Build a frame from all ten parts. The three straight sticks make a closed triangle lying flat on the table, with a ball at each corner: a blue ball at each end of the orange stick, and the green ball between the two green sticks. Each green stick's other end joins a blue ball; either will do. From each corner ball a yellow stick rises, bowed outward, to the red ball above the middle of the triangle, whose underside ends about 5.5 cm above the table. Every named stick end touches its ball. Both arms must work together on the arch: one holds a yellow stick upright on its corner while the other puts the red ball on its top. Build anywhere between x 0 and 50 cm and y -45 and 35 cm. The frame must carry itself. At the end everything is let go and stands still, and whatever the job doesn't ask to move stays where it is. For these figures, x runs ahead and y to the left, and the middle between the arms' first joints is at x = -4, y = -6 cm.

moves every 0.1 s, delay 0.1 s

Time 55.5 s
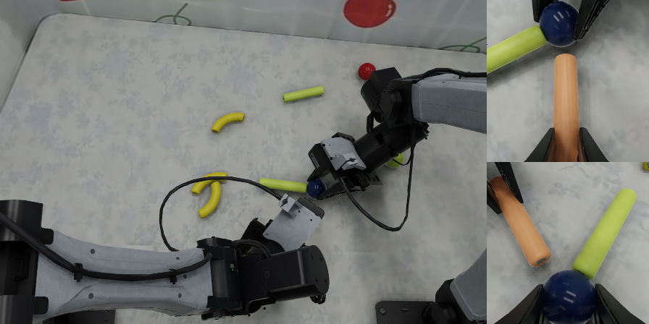C565 R530665312434568469460502591034 L518665294540572557581502441016

L499499501
L499499503
L500499504
L502499505
L503499503
L504499502
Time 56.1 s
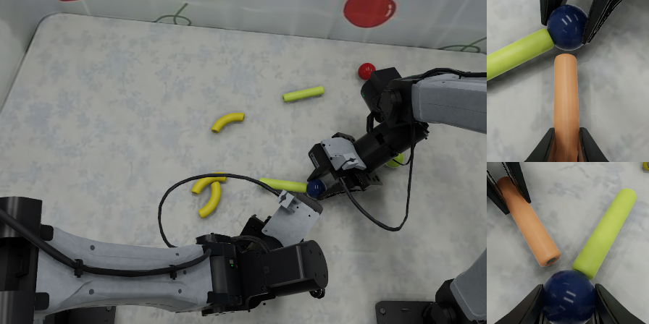C565 R530665312434568469460502591034 L517665296539572558582502442016

L504500500
L504501499
L503501498
L503501498
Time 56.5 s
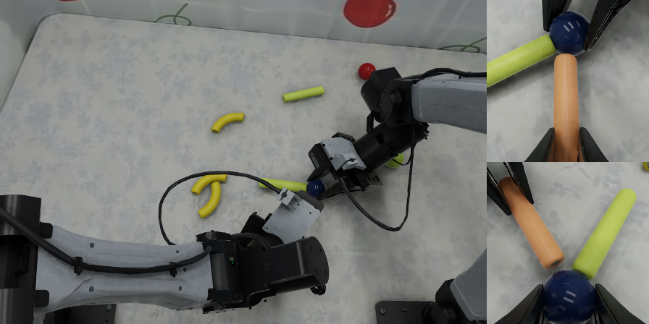C565 R530665312434568469460502591034 L518664297539572558582502442016

L503502498
L503502498
L502501498
L502501498
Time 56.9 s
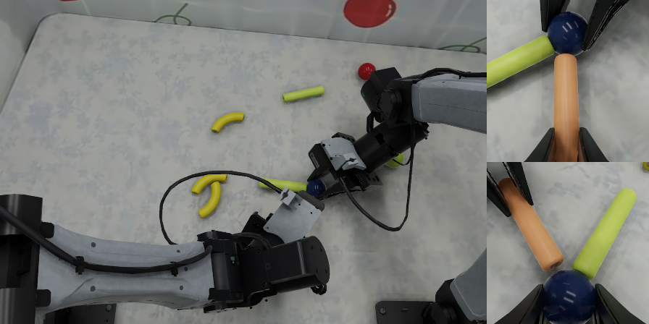C565 R530665312434568469460502591034 L518664297539572558581502442016

L501500498
hold
hold
hold
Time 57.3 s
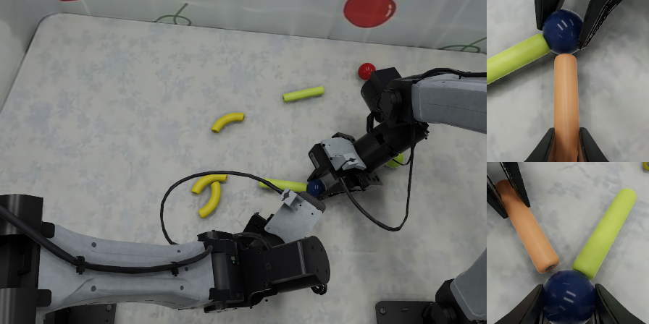C565 R530665312434568469460502591034 L518665296540572556581502441016

hold
L499499500
L501499502
L502499504
L503499505
L504499506
L503499506
L502499505
L502498504
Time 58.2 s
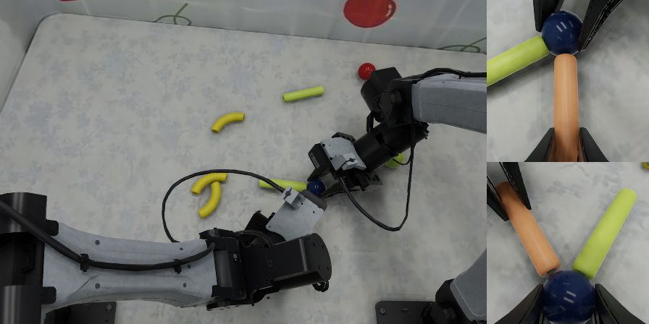C565 R530666313434569469460502591034 L519665297540573556581502441016

L502498504
L502498503
L502498504
L502498503
L501498503
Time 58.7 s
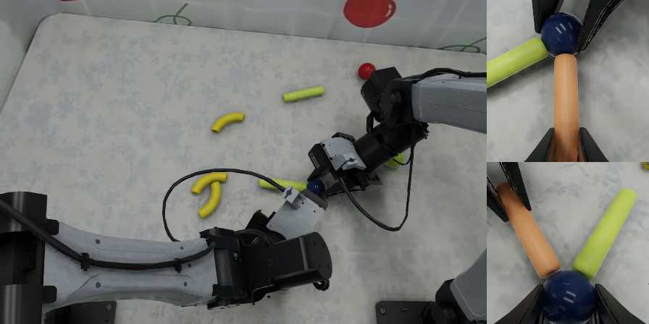C565 R530665313434568469460502591034 L519665298540573556581502441016

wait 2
L499499499
L497499498
L496499497
L495499497
L496499497
L496499498
L496499498
L496499498
L496499498
L496499498
L496499498
L496499499
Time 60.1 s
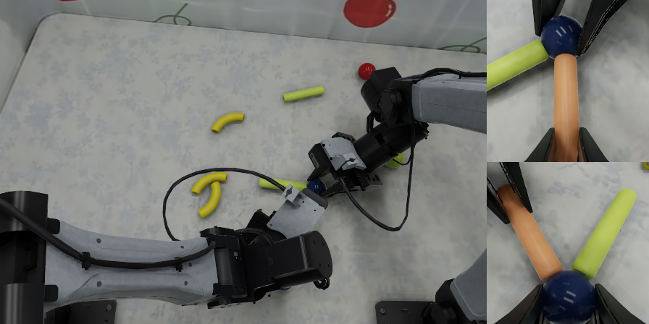C565 R530665312434568469460502591034 L519665298540572556580501441016

L496499499
L496499500
L497500500
R501501502 L497500500
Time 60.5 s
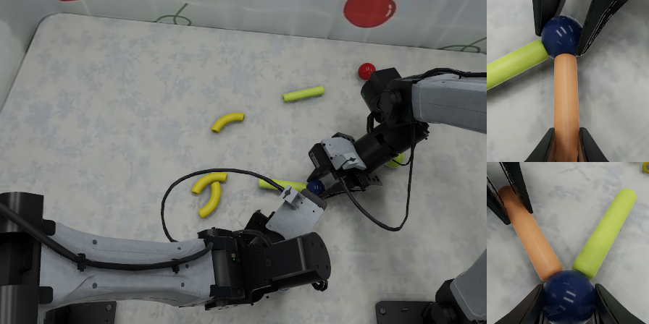C565 R530665312433567469460502592034 L519664297541572556580501441016

R501502502 L498500500
R501502502 L498501500
R501502502 L498501501
R501502502 L498501501
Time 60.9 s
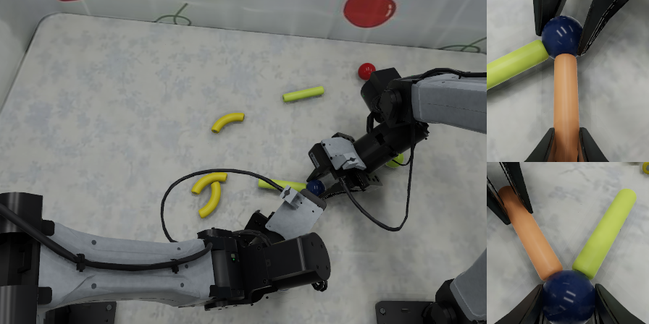C565 R530665312433567469460502591034 L519664297540572557581501441016

R501502502
R501501502
R501501502
R501501502
R501501502
R501501502
R501501502
R501501502
R501501502
R501501502
R501501502
R501501502501500500516 L500500499500500500516
R501500502501500500516 L500500500500500500516
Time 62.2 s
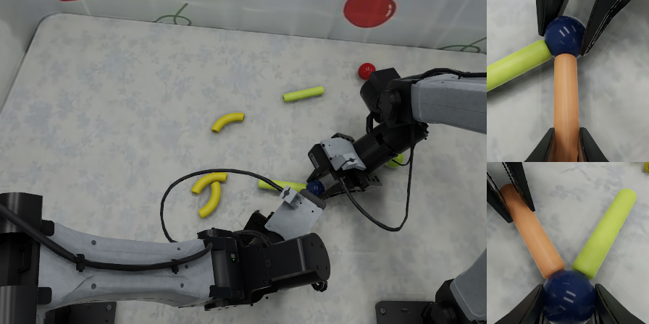C565 R530665312434568469459503591036 L518664297540572557581502441017

R500500501501500501512 L500500500499500500512
R498499501 L503499499
R498499500 L504498499
R498498500 L504498499
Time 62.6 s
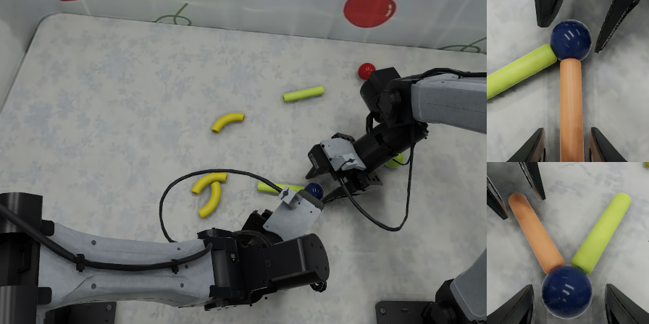C565 R530666312435569469459502591049 L517665297538573557581504442031

R498498499 L504498499
R498498499 L504498499
R502489501 L503493498
R506480502 L502487496
R509473503501497499500 L499480493
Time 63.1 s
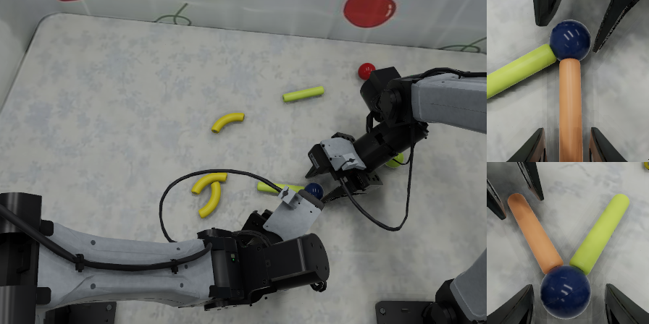C565 R531665313434569469459501591049 L517664297539573557581502442031

R510469501502494497500 L497476490501500499500
R506476494504489492493 L495477482502498499511
R505486487505485488493 L493481474503497499511
R501495481506482484487 L491490468504495500516
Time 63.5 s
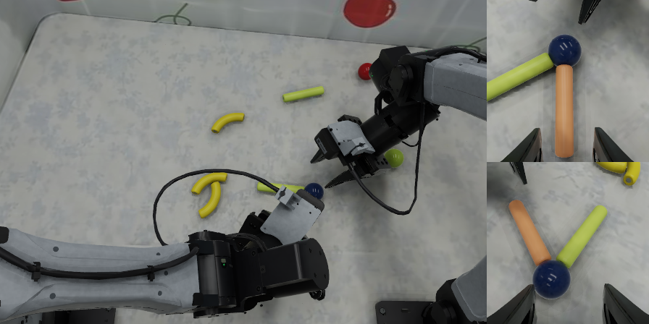C565 R532656316437572470453496588043 L517656292542571557581499441041

R497499479507481484491 L489496468505493500510
R500500484505486487495 L490499480504493501505
R500501486506488487500 L491500485504493500500
R499502488507488487500 L492500487504493500500
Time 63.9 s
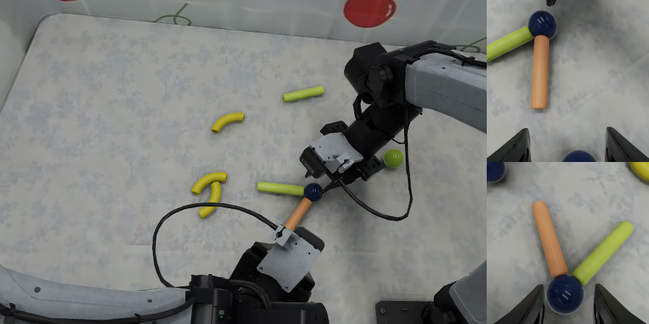C565 R529656311450579466440496580035 L516656281542570558582500442051

R497501488507488488500 L493501488504494501500
R496501489507489488500 L494502487504496501500
R498501492507491489500 L494504491504496502500
R499501493507492489500 L494506494505496503500
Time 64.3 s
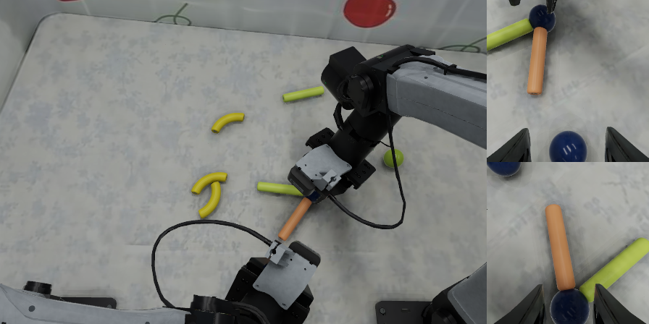C565 R526657307463586465428498569035 L515654276542568561584497446051

R499500495506493490500 L495506494504496503500
R499499496507493491500 L495506495504496503500
R499499497507493491500 L495506495504497504500
R500499495506493491500 L494506495505497504500
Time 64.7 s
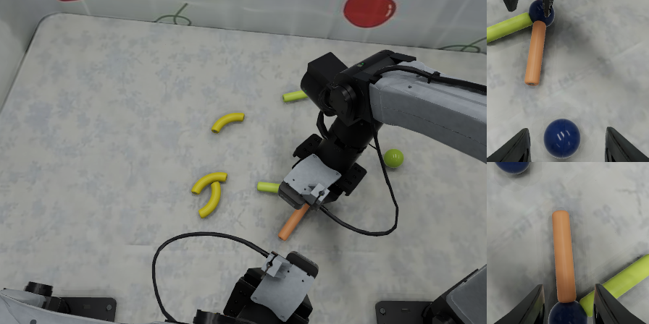C565 R524658305471590466423499563035 L514654273541567562585497447051

R501498497506495492500 L495506497505498504500
R503498499504498493500 L495507500505498504500
R505498500503500495500 L496506502504498504500
R505497501502500496500 L496506503504498505500
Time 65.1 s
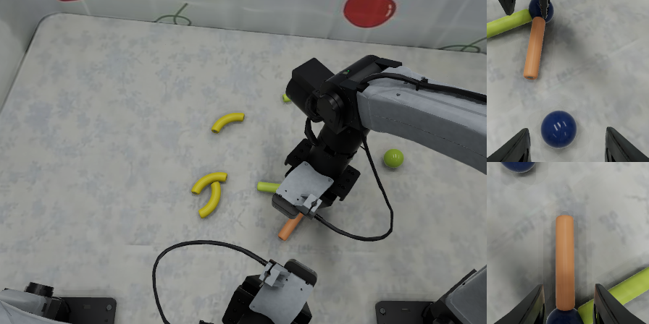C565 R523658304477592469419500559035 L514654271541566563586497448051

R504497501502500496500 L497506502504499505500
R504497500501500497500 L497506502504499505500
R503497500 L497506502504500504500
R503498499 L497503502502500502500
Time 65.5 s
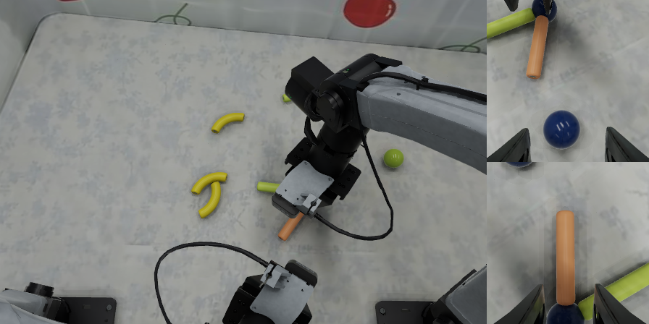C565 R524658304479593470419501559035 L513656272538566565586501449051

R501498499
hold
hold
hold
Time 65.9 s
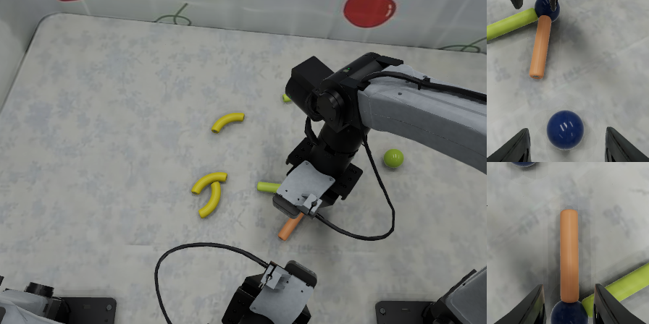C565 R524658304480593470419502559035 L513656272538566566586501449051

hold
R498509499501500500500 L500508501
R496517497 L500516503
R497517497 L500516502
R497520497501501499500 L501518502
R497521499 L503516502
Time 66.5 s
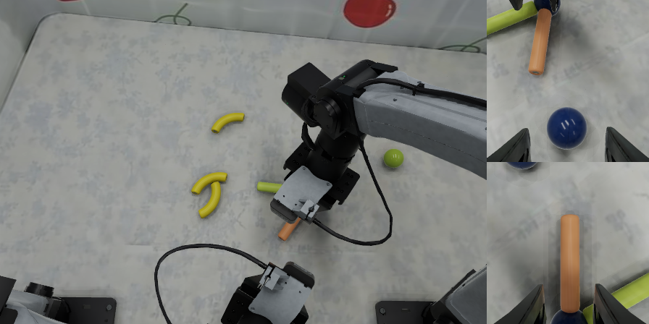C565 R523660303480593470419501559035 L513659272537566566586502449051

R497523499 L503516502
R498521499 L502514503
R499520500 L502513504
R499520499 L502512505
